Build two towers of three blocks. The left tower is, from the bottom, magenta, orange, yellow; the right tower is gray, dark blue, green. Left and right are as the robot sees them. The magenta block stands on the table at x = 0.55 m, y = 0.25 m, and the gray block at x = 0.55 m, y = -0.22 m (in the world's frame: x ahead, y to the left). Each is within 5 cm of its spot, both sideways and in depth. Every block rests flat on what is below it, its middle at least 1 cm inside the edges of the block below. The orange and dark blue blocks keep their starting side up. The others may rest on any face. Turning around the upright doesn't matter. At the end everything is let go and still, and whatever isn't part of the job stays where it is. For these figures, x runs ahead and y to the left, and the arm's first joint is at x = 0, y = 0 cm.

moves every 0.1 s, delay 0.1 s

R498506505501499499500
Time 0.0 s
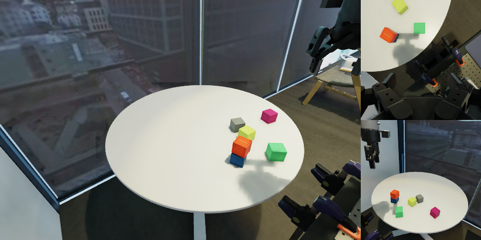C535 R587545354499600497599501488085

R496511511503498498500
R491527525502496498500
R488538534501495499500
R485551543499495500500
R484554545500495500500
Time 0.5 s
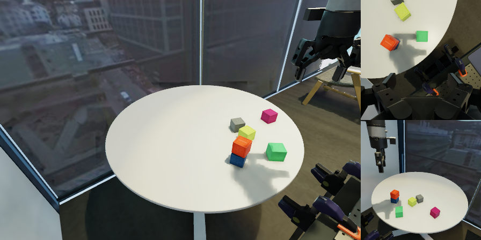C535 R583554364500600500600500492085

R483556547499495500500
R482556547499494500500
R483555547499494500500
R482555547499494500500
R482554547499494500500
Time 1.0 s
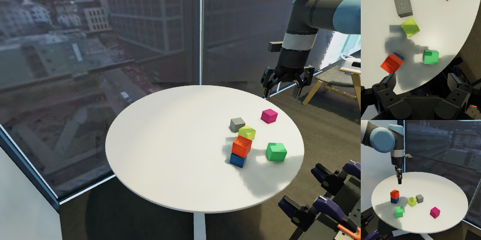C535 R576578386500600500600500500085

R482555547499494500500
R482555547500494500500
R482555547500495500500
R482554547500495500500
R482554548499495500500
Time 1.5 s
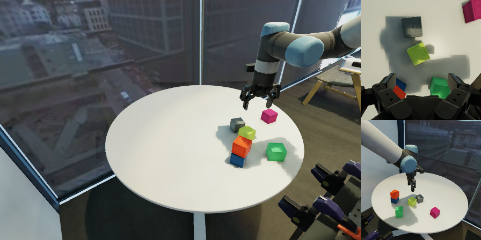C535 R568602408500600501600500509085

R483552545499494500500
R484550542499494500500
R488537530500495500500
R491527520499497500500
R495512507
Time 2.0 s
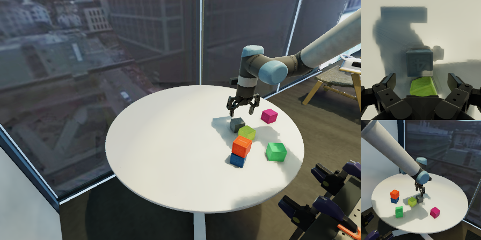C535 R561622426500600500599500516085

R498507502
R499502498
R499502498
R499502498
R500502498
R500502498
R500502498
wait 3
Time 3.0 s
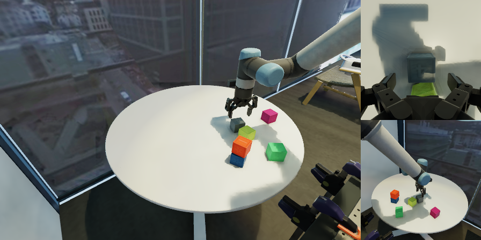C535 R561624427500600500599500517085

hold
R500506502500499500500
R500511505501498499500
R500523505
R500529503
R500528501
R501521501
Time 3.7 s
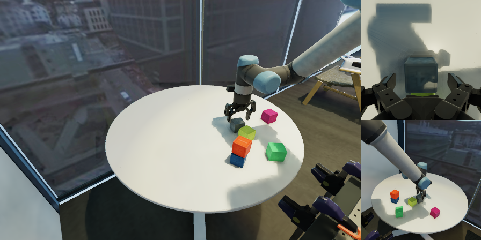C535 R560633428501600500598499519085

R501513501500500500460
R501510501500500500460
R501504501500500500460
R501502501500500500460
R501499501500500500460
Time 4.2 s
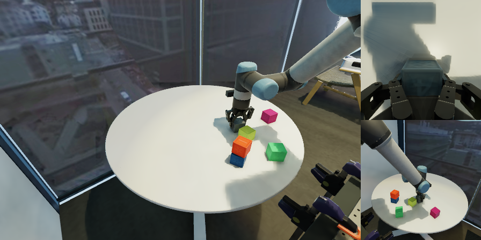C535 R560638428501600500598499519047

R501499501500500500460
R501499501500500500460
R501499501500500500460
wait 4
R500490501
R500481501
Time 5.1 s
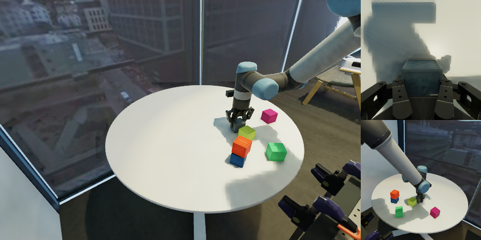C535 R561638428501600500598499519043

R504457500
R508440500
R526432497
R540437494
R561460491
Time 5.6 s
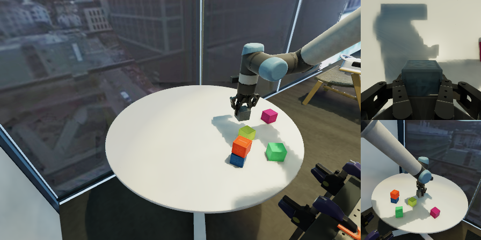C535 R566617428501600499598499519043

R570479489
R573512488
R567528489
R548550492
R533560495
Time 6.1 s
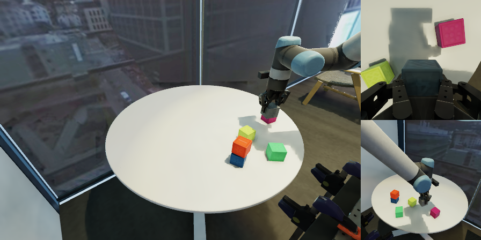C535 R595616423501600500598500519043

R514553497
R507539498
R500518498
R500509498
R500501499
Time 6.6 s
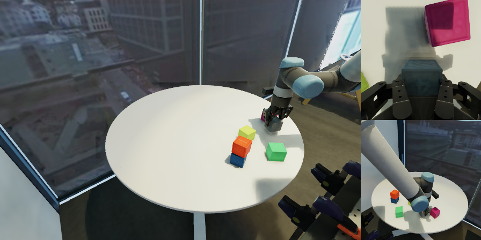C535 R601634423500600500598500519043

R500501499
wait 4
R500506499
R500510499
R500511499
R500507500
R500503500500500501540
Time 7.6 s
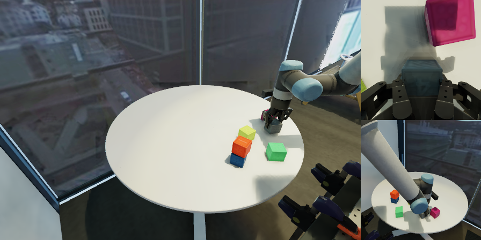C535 R601636422500600500598500519043

R500501500500500501540
R500490500500500500540
R500480500500500500533
R502460511501497500521
R504446522501494500509
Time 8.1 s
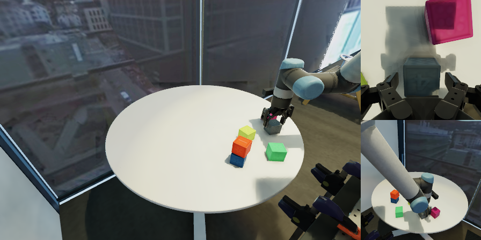C535 R601633422500600499598500519080

R510461546501488500500
R514485561500485500500
R513505557500486500500
R509504540500491500500
R505502517501496500500
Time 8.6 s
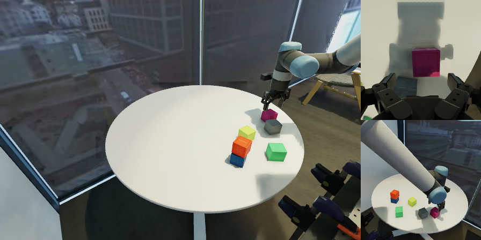C535 R605623442500600500593500536085

R503500508
hold
R500498501
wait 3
R500505501
R500511502
R500524502
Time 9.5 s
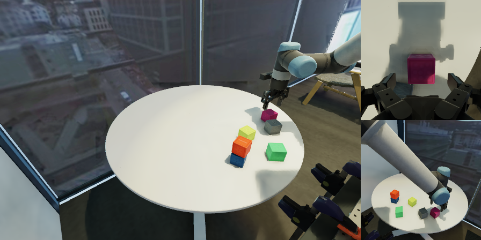C535 R606624445500600500592500538085

R500533501
R500532500
R500526499
R500517498499500500460
R500514498499500500460
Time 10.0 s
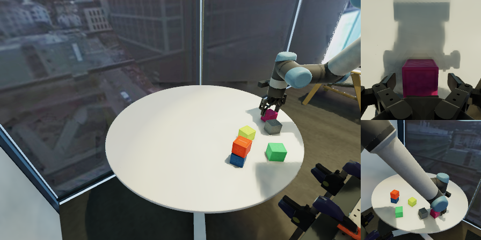C535 R606635446500600501592500538083

R500508498499500500460
R500505499499500500460
R500503499500500500460
R500503499500500500460
R500503498500500500460
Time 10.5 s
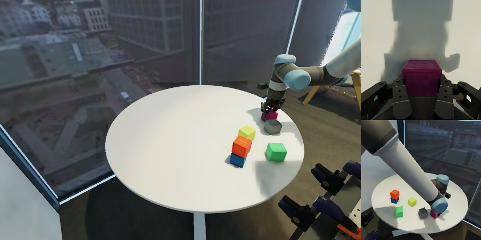C535 R606637446500600500592500538042

R500502498499500500460
R500502499
hold
hold
hold
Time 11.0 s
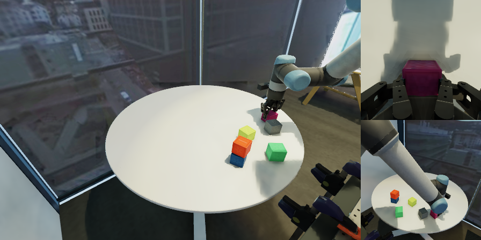C535 R606638445500600500592500538042

hold
R500492499
R500483499
R497460497
R494443496
R483431488
R473432481
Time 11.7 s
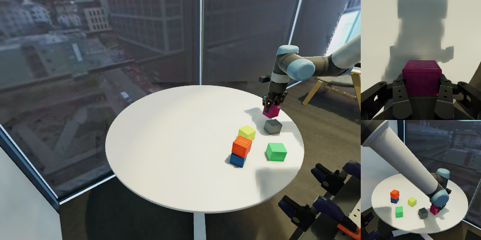C535 R605624444500600499592501538042

R458443469
R450453463
R442471456
R440480455
R438491452
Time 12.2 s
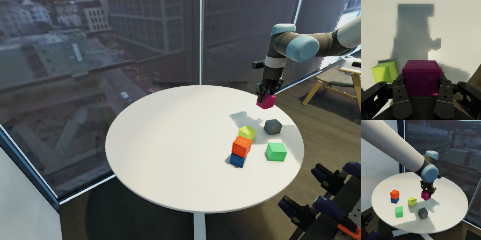C535 R588605431500600499592500538042

R438494452
R438497452
R438497452
R438497452
R438497452
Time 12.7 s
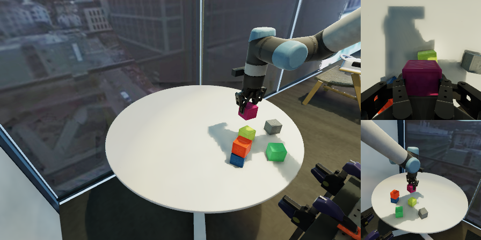C535 R559604407500600499592500538042

R438497452
R438498452
R438499452
R438501452
R439510453
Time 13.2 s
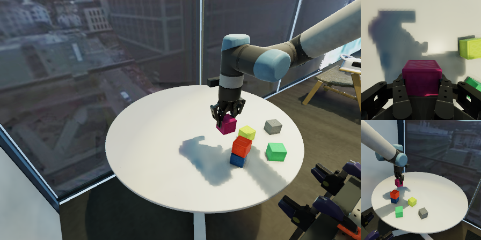C535 R532604385500600499592500538042

R441517454
R447533459
R452543463
R465556474
R475560482
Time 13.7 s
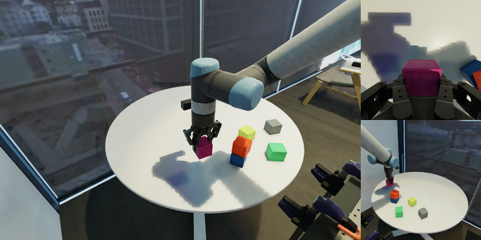C535 R508617366500600500592500538042

R488549492
R494534495
R499514498
R499506498
hold
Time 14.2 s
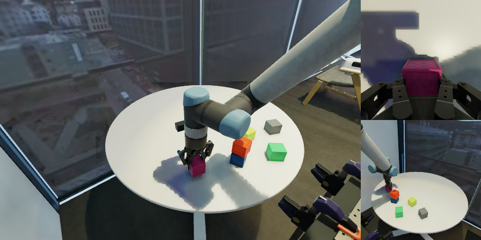C535 R504634363500600500592500538042

hold
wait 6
R499504501
R499508501
R500509500
R500506500
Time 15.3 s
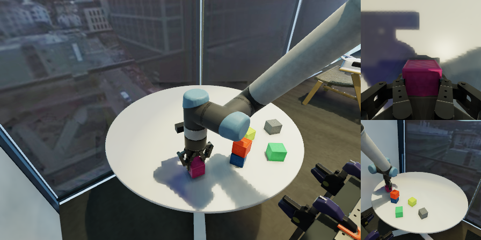C535 R504636363500600500592500538042

R500503500500500500540
R500503500500500499540
R500494500500500499540
R500486499500500500534
R502465500500497500522
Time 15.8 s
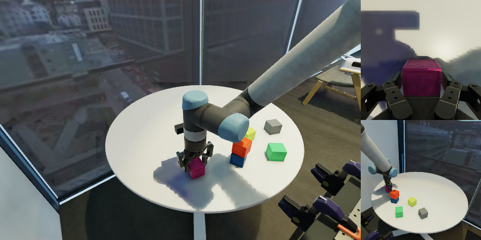C535 R504636363501600500592499538069

R503450501500495500509
R518441506500490500500
R530442510500487501500
R550456515500484501500
R559469517500485500500
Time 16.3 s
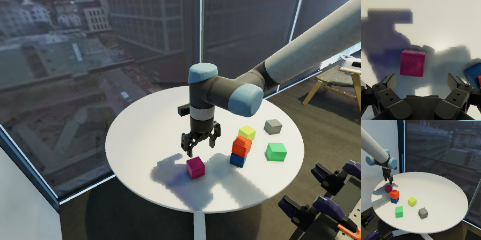C535 R511615365500600500586500550085

R568487519500485500500
R569494520500485500500
R566500519500484500500
R562500518500485500500
R545500514500489500500
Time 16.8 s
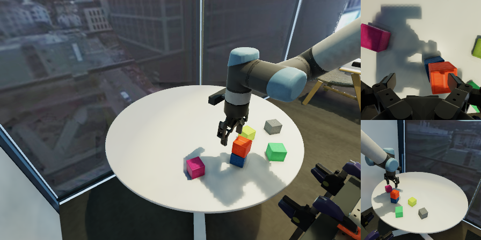C535 R539610373501600500572500570085

R532499510500492501500
R514499505500497501500
R507498502
hold
hold
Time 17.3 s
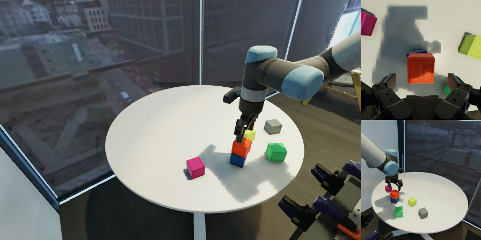C535 R550610376500600500565500576085

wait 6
R499507501
R497513502
R498525501
R499533500
R500532499
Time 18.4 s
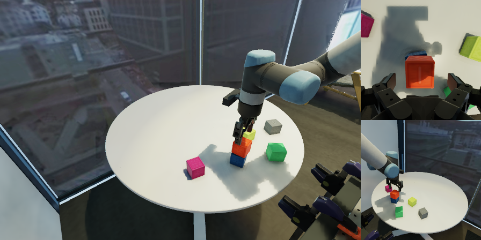C535 R549615377500600500565500576085

R499526499
R499516499500500499460
R499512499500500499460
R500506499500500500460
R500504499500500500460
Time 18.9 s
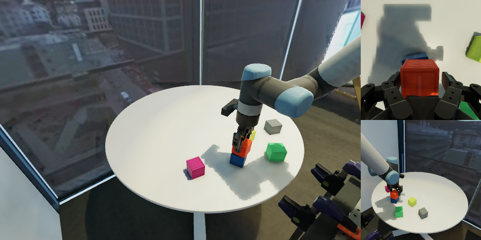C535 R549623377500600500566500576059

R500503499500500500460
R499502499500500500460
R499502499500499500460
R499502499499499500460
hold
